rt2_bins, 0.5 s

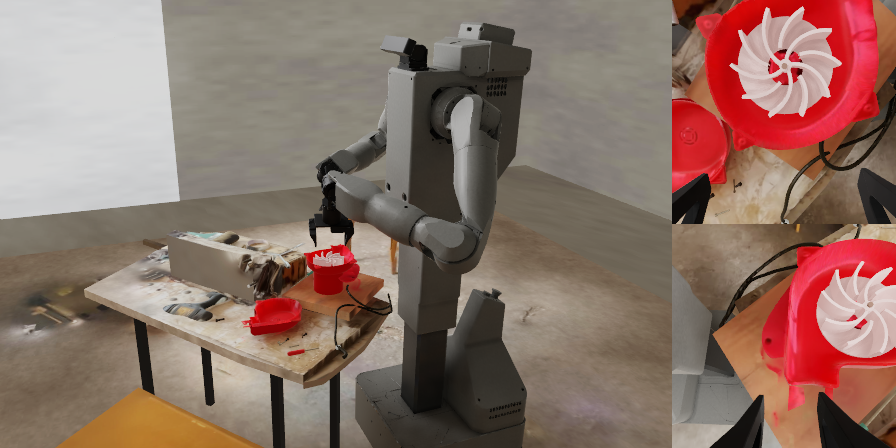R 279 -132 222, -1 67 -75, 100 2 0, 33. L 380 44 246, -6 -27 -96, -97 25 -1, 89. Camera 967 1697 949, -32 -88 -34, -94 34 0

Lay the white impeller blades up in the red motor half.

1 128 128 128 128 128 128 159 128 128 128 128 128 128 0
